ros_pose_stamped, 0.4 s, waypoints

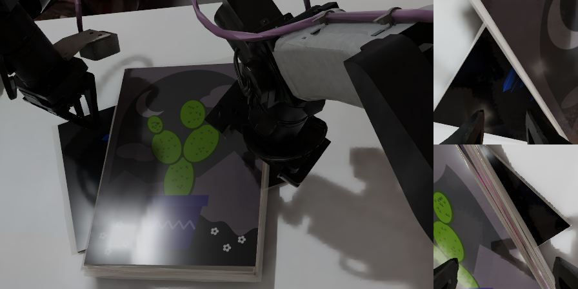R 291 -57 60, 14 35 -93, -47 -80 -37, 73. L 349 181 47, -16 -27 -95, -49 -81 31, 33. Camera -114 -194 727, 51 23 -83, 12 -97 -20
right_pose: {position: {x: 0.2913, y: -0.0573, z: 0.0595}, orientation: {x: -0.949, y: 0.252, z: -0.021, w: 0.190}}
right_gripper: {position: 0.0728}
left_pose: {position: {x: 0.3491, y: 0.1813, z: 0.0472}, orientation: {x: 0.951, y: -0.264, z: -0.043, w: 0.153}}
left_gripper: {position: 0.0329}

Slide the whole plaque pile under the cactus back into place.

right_pose: {position: {x: 0.2940, y: -0.0584, z: 0.0688}, orientation: {x: -0.921, y: 0.319, z: -0.068, w: 0.214}}
right_gripper: {position: 0.0893}
left_pose: {position: {x: 0.3668, y: 0.1872, z: 0.0521}, orientation: {x: 0.933, y: -0.320, z: -0.060, w: 0.155}}
left_gripper: {position: 0.0398}
